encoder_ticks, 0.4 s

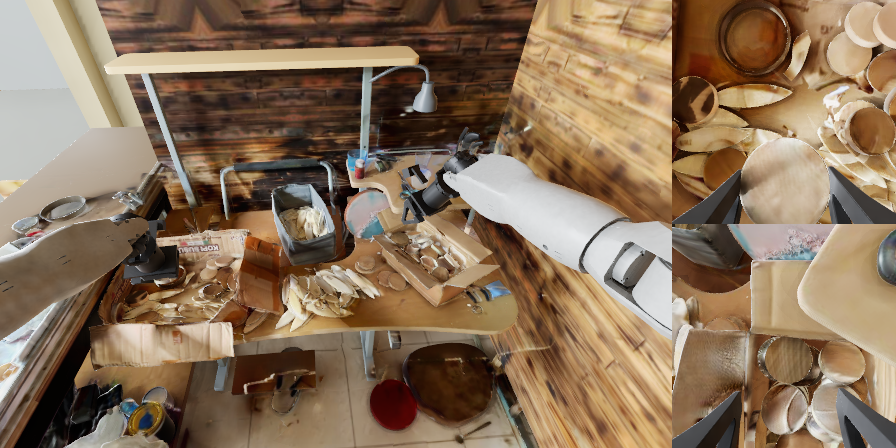R joints -73 -25 80 45 -55 -50 32, 856 -141 174, 31 37 -87, 61 -78 -12, 58. L joints 70 63 -87 -79 121 43 -42, 688 478 132, 34 12 -93, 22 -97 -5, 49. Torso joints -345. Base. Camera 154 58 733, 77 1 -64, 0 -100 -1
1212,1759,2956,2559,1419,1476,2412,58,2840,2760,1061,1152,3426,2541,1571,49,-345,0,0,2048

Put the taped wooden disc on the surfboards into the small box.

1213,1759,2957,2559,1418,1476,2412,58,2840,2762,1061,1150,3426,2543,1568,43,-345,0,0,2048
